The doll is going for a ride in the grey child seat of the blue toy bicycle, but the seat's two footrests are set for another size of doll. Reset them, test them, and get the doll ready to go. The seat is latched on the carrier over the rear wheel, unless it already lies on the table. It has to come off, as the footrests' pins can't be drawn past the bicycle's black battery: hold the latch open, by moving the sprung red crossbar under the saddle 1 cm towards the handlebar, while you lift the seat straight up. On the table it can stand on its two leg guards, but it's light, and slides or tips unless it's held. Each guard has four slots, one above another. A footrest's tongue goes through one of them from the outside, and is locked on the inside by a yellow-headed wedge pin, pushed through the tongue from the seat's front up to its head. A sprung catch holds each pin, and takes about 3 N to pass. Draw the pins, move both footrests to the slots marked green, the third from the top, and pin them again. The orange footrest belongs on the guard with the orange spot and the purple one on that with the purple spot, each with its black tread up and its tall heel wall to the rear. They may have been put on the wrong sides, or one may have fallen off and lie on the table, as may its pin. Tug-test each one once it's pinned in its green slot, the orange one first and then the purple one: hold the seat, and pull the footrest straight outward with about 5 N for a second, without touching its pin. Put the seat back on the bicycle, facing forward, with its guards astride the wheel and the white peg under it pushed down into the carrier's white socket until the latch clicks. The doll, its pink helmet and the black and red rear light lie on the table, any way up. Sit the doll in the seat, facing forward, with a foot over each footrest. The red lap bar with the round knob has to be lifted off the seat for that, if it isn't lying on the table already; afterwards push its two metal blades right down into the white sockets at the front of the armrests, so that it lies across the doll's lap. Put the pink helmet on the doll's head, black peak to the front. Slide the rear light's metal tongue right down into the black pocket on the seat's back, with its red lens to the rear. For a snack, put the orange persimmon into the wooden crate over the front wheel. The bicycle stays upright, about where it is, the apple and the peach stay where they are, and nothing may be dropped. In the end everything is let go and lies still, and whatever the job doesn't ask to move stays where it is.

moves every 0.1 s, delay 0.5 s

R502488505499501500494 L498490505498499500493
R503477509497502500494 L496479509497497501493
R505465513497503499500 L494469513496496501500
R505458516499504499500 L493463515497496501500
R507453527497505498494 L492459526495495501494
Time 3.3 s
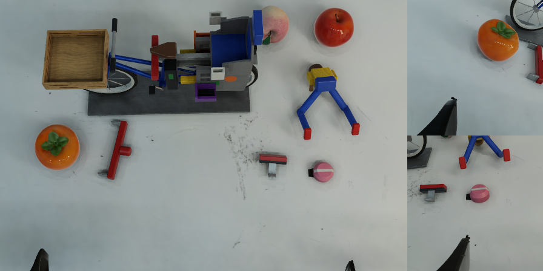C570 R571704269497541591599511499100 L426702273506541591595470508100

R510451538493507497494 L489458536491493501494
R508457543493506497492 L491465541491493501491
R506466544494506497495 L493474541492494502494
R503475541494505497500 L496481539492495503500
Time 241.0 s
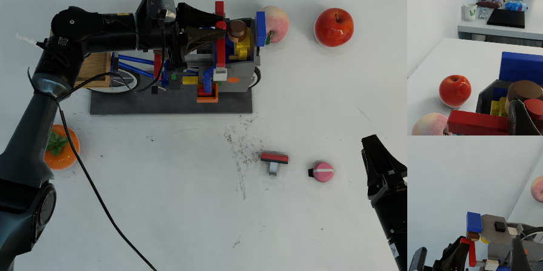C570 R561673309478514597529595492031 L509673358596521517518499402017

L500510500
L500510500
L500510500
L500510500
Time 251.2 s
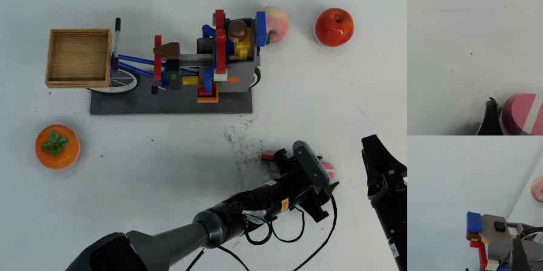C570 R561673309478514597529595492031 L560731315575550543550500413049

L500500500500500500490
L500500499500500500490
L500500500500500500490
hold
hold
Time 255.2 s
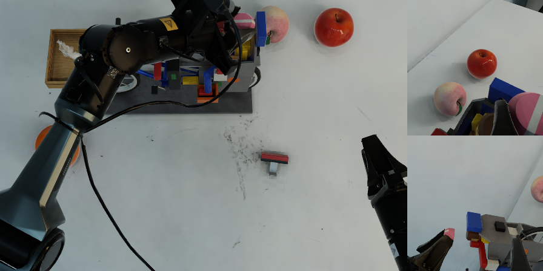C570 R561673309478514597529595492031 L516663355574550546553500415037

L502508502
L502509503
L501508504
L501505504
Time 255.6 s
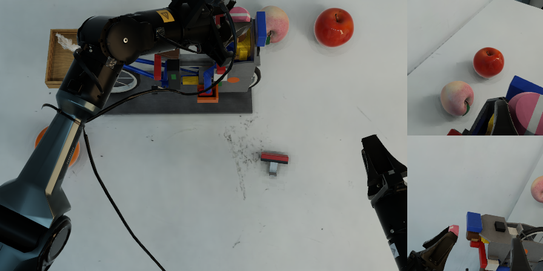C570 R561673309478514597529595492031 L515664358574550546553500415037

L501503503
L500501502
hold
hold
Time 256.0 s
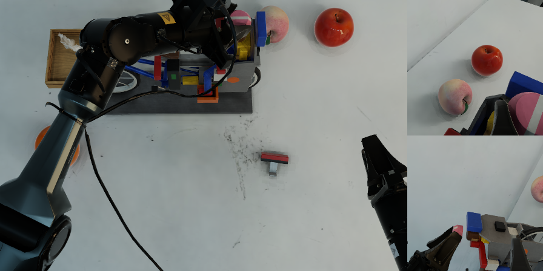C570 R561673309478514597529595492031 L516667358574550545552500414037

hold
hold
hold
hold
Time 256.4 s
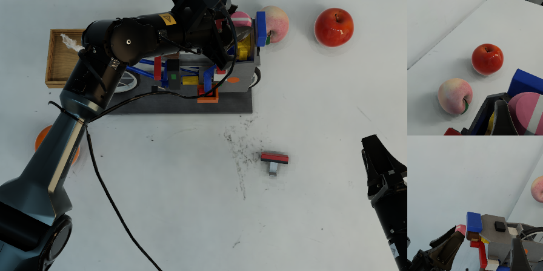C570 R561673309478514597529595492031 L516668358574550545552500414037

hold
hold
L499501501
L498503502499499500490
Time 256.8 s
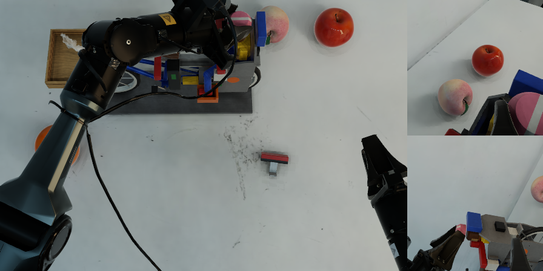C570 R561673309478514597529595492031 L516668358574549545552499415037

L499505502
L499507501
L500510501
L500510500
L500504500
L500502500
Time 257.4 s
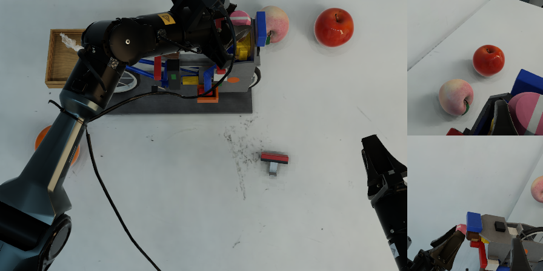C570 R561673309478514597529595492031 L516668359574549545552499415037

L500503499
L500503499
L500502499
L500502499
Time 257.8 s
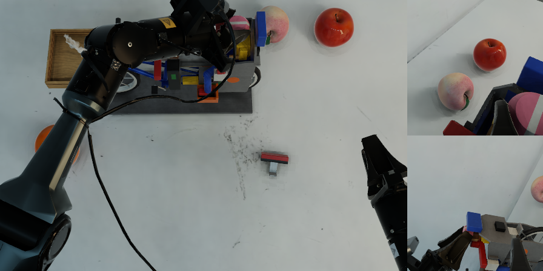C570 R561672309478514597529595492031 L515672359574550545553498415037

L500502499
L500502499
L500502499
L500502499
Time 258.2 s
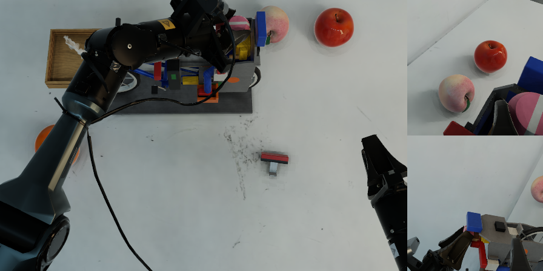C570 R561672309478514597529595492031 L516673359574549546553498415037

L500502499
L500502499
L500502499
L500502499
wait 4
L500501499500500500514
L500501499500500500510
L501501500500500500505
L501496501
L501494501
L501494501
L494491497
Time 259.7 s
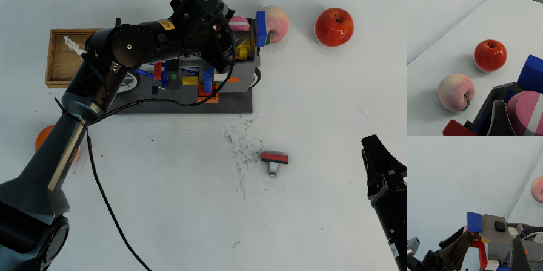C570 R561672309478514597529595492031 L515674359574550545553498415046

L488488493
L482485489
L480483488
L491487479497493500500
L503493470494487502500
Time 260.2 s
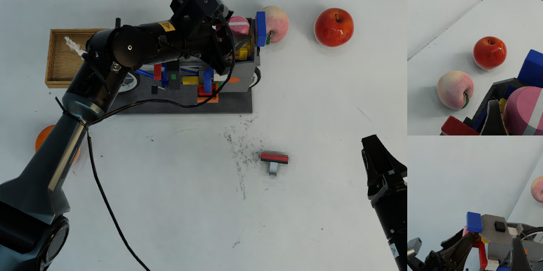C570 R561672309478514597529595492031 L515674359574550545553498415046

L511498466493482503500
L516501465494482504500
L515504468495483504500
L513507471496484504500
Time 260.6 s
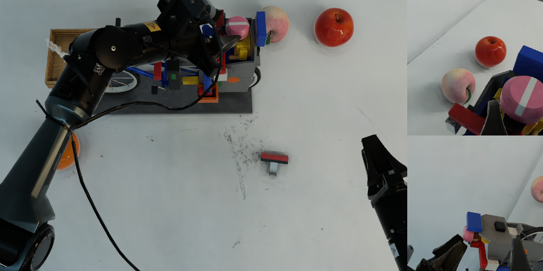C570 R561672309478514597529595492031 L510670356573550546554499416046

L513511473497484503493
L513513473497485503493
L515518473498485503493
L516521473498485503500
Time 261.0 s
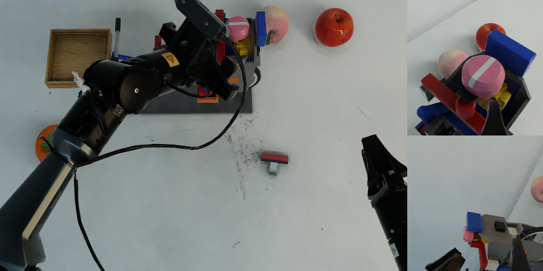C570 R561672309478514597529595492031 L513669343560558555569497428046

L515527473498485503494
L514531474498486503500
L510530480498489503500
L509534482498489503500
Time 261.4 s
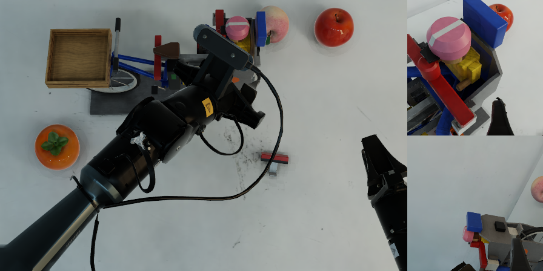C570 R561672309478514597529595492031 L518674334547563562581498441039

L509539482497489504500
L511542480497488503500
L511544480498488503495
L510545481498489503495
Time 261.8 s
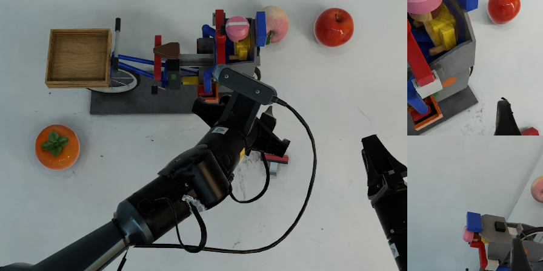C570 R561672309478514597529595492031 L522679326537564567588499453034

L510545482499489503500
L505532487499492502500
L505532488500493502500
L505534487500492502500
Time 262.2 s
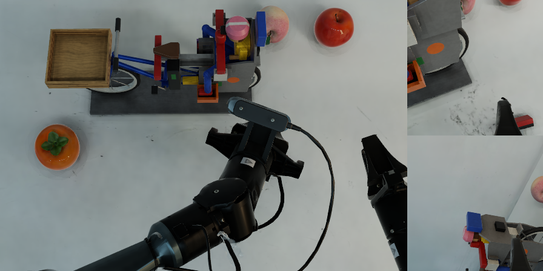C570 R561672309478514597529595492031 L526690320528566569593500463033

L506539486500491502500
L504532488499493502500
L503526490500494501500
L503520493501495500500
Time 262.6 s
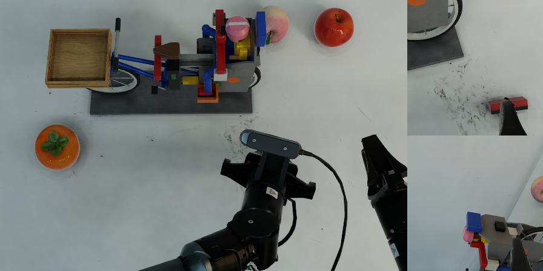C570 R561672309478514597529595492031 L530701314521568571596499472029

L503518494501495500500
L503516494501496501500
L502514495501497501500
L502511496501497501500
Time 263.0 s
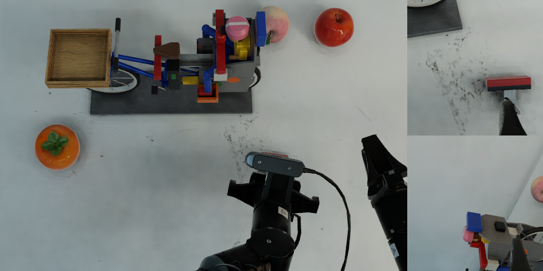C570 R561672309478514597529595492031 L532713310514569571598500480029

L501509497501497501500
L501508497502498501500
L501509496502498502500
L501509496501498502500
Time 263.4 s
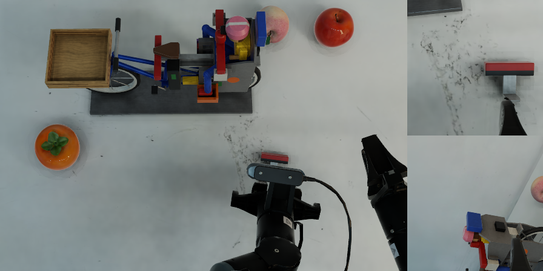C570 R561672309478514597529595492031 L533718308512569571599499484029

L499507497
L499504499
L498502499
L498502499
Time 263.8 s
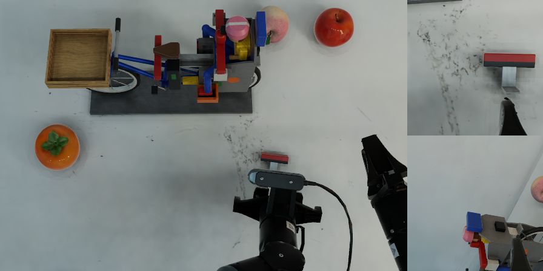C570 R561672309478514597529595492031 L534721307511569571599498487029

L498502499
L498502499
L499502499
hold
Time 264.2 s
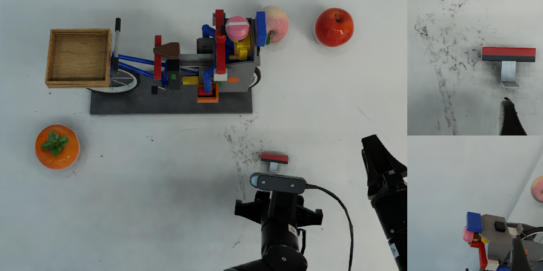C570 R561672309478514597529595492031 L534722306510569572599499487029

hold
hold
hold
hold
hold
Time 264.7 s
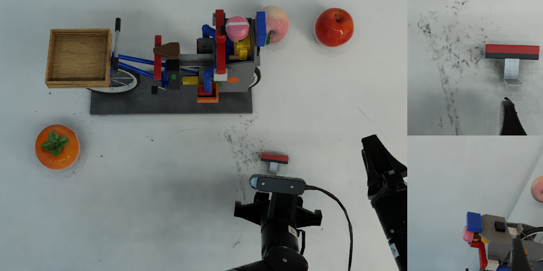C570 R561672309478514597529595492031 L533723306509569572599500488029

L499505505500501500500
L498510511501502500500
L498513514
L498515515500503500500
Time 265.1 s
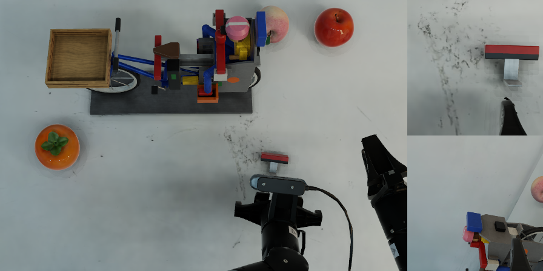C570 R561672309478514597529595492031 L534723306509569572599500488029

L497513512
L498512510
L498511508
L499510508
L500509509
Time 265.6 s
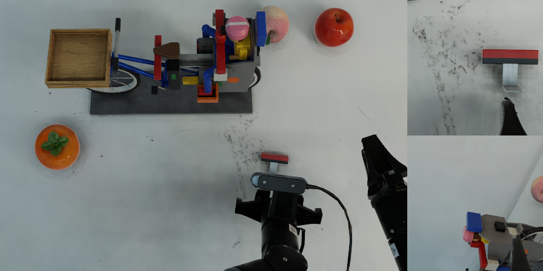C570 R561672309478514597529595492031 L534725308510567573599500486029

L501507510
L501507510
L501505508
L501503506
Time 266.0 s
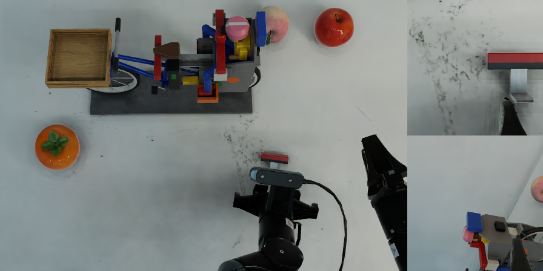C570 R561672309478514597529595492031 L534729311510568573599501485029

L501502504
L501501503
L501501503
L501501503
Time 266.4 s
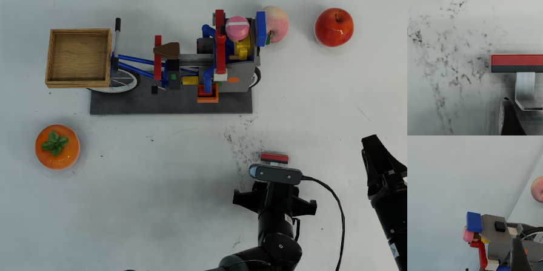C570 R561672309478514597529595492031 L534731313510568573599501486029

L500501503
L500500502
hold
hold
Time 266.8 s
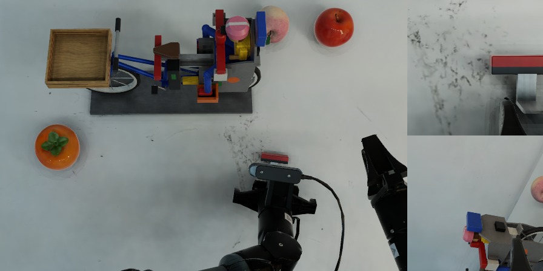C570 R561672309478514597529595492031 L534731313510568573599501485029

hold
L500500500500500500476
L500500500500500500476
L500500500500500500488
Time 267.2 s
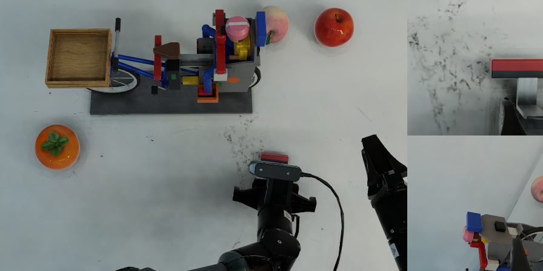C570 R561672309478514597529595492031 L534731314511568572599500485029

L500500500500500500493
L500500500500500500493
L500500500500500500493
hold
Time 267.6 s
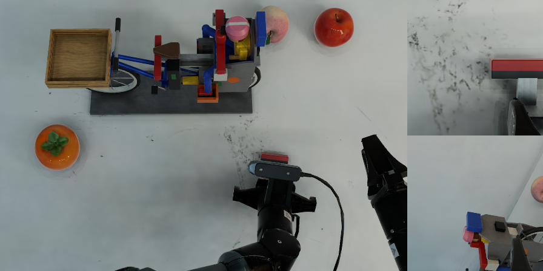C570 R561672309478514597529595492031 L534731314511568572599500485015

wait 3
L498487500498498499490
L495473500497497497490
L490467500493493493490
L485464501490488489490
L483467499487486487490
L483471497486486487490
L486471494485487486490
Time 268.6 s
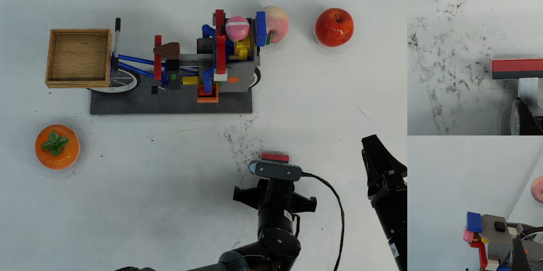C570 R561672309478514597529595492031 L534730314511569572599500485013

L488471492485488485490
L491472490485489484490
L492473490485490484490
L493475489485490484490
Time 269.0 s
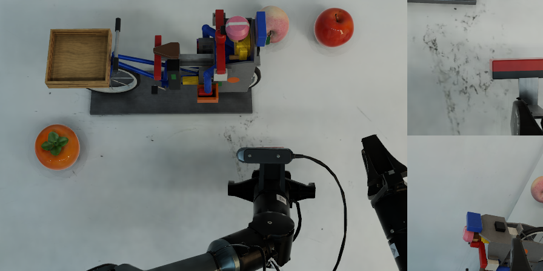C570 R561672309478514597529595492031 L530720314512576563599486498013

L494477488485490484490
L495478487484491484490
L496479487484491484490
L496481486484491485490
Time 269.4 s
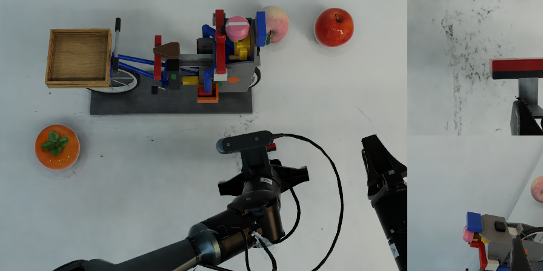C570 R561672309478514597529595492031 L528712313516583553595473513013

L497482486484491485490
L497482486484492484490
L498483486484492484490
L498484487484491484490
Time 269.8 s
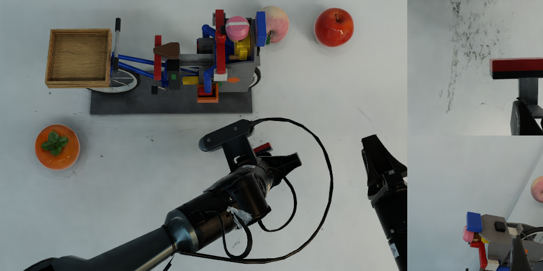C570 R561672309478514597529595492031 L526706310525588541588461529013

L499484487484491484490
L500484489484491484490
L500484490484491484490
L500482491484491484490
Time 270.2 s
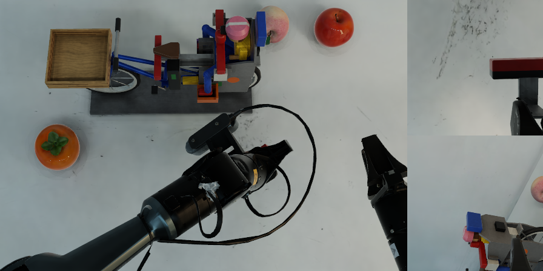C570 R561672309478514597529595492031 L525699308537588528575453547013

L500482491484491484490
L500480492484491483490
L500480492484492483490
L500479494485492483490
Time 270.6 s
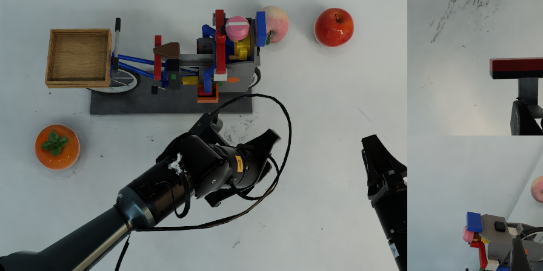C570 R561672309478514597529595492031 L524696306548586519563451561013

L500477494485492483490
L499476496485491483490
L499476497485491483490
L498476498485492482490
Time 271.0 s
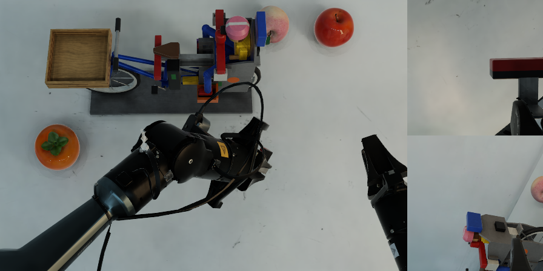C570 R561672309478514597529595492031 L524690305560579512547454575013

L498476499485492482490
R485497500501496504500 L496476501485492482490
R470494499503492507500 L496476502486492482490
R459492497504490510500 L494476504486492481490
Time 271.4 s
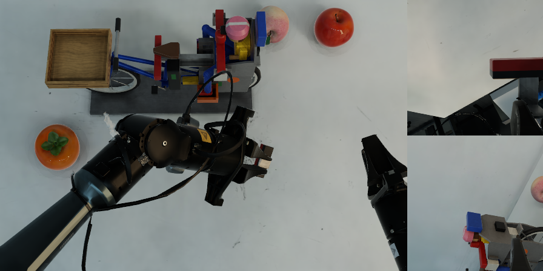C570 R561672309478514597529595492031 L524684306572569507530460586013

R456493497505490512500 L493477505486491481490
R457496495504492512500 L492476507486491481490
R458498493503493512500 L491476508487491481490
R462501491501495510500 L490476509489492481490
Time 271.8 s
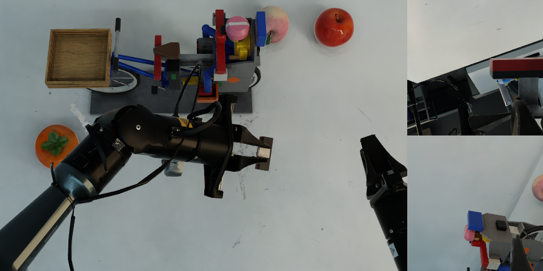C570 R558672309475512596526596494031 L523677309583555507511471595013

R468503491500496508500 L490477508490493483490
R474505492500498506500 L491479507492494485490
R484505495500499504500 L495484502494497490490
R488506495 L498489497497499494490
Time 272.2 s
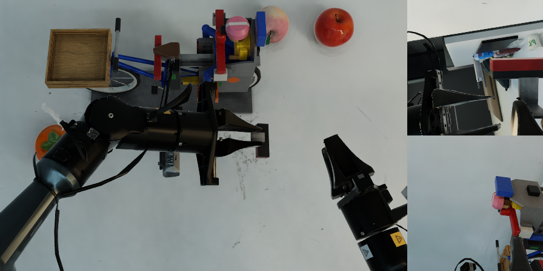C570 R544669308464504593515599502031 L520672313590542510497483599013

R489507494499500501500 L500492494498501496490
R489508494 L500493493499501497490
R491508495 L501493494499501497490
R492508496499500500500 L500493494499501497490
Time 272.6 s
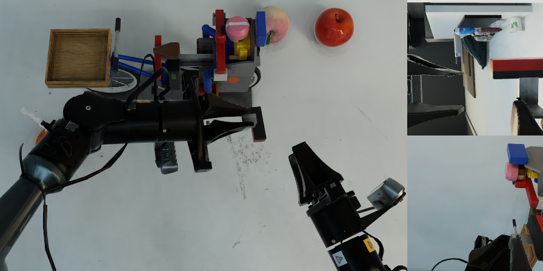C570 R532669305459499591504600503031 L517667318594529516485495599013

R492507496 L501494495499501497490
R492507496 L500497496
R492507496499500500500 L500499498
R495506497
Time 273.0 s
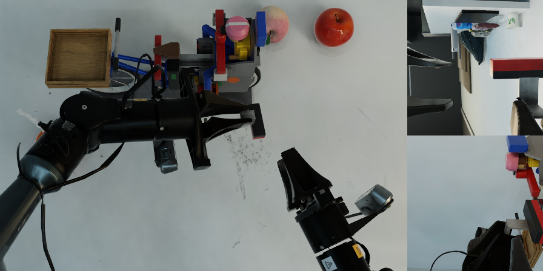C570 R529670304459498591502600503031 L517666318595528516484496599013

R497506499
R499505500
R499505500
R499504499
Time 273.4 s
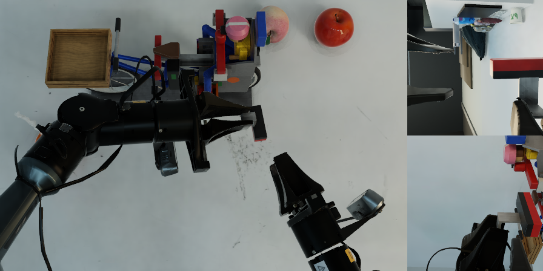C570 R527671302458498591500600502031 L517665316595526515485497599013

R498504499
R499503500
R499502500
hold
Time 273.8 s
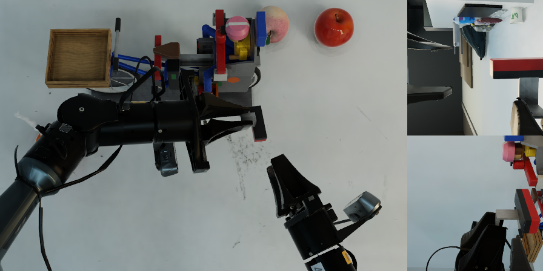C570 R526671302459498591500600502031 L517665316595526515485497599013

hold
hold
R497500507500501500500
R493500513500502501500
R491498517
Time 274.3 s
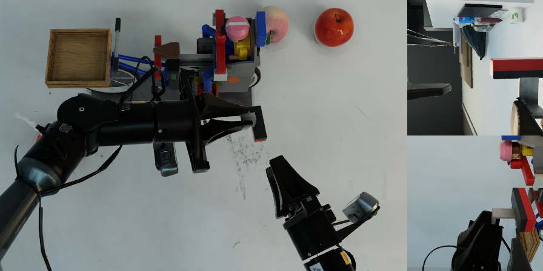C570 R526672302459499591501600502031 L517665316595526515485497599013

R491494518501501503500
R494494513501501504500
R494494511501500503500
R495493511
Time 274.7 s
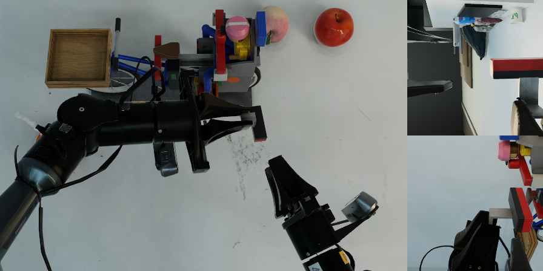C570 R525674303459500591502600501031 L517665316595526515485497599013

R495493511
R494493510
R494494510
R494495510
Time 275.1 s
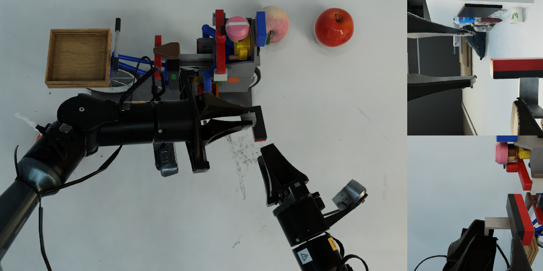C570 R523674307461500592501600500031 L517665316595526515485497599013

R495496508
R496497505
R497497503
R498497503
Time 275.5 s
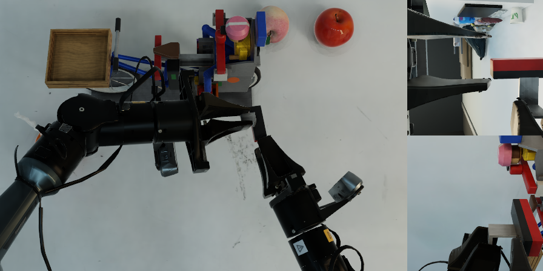C570 R522673311461499592500600501031 L517665316595526515485497599013

R498496502
R498496502
R498498501
hold
